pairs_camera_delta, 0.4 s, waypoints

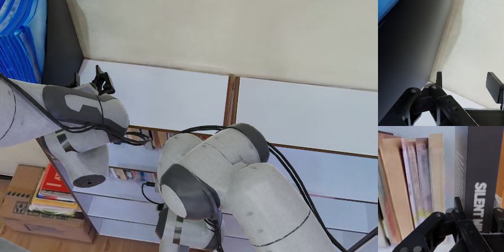R 9 94 1241, 17 -82 54, 99 15 -7, 29. L -274 -144 1026, -18 -77 61, 95 -30 -11, 59. Camera 1210, 0 -55 -84

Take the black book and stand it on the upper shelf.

R: position x=-5 y=+8 z=+19 rotation rx=+0.4 ry=+0.1 rz=-2.0 grip=+15 | L: position x=+0 y=+0 z=-1 rotation rx=-0.1 ry=-0.2 rz=+0.1 grip=-1
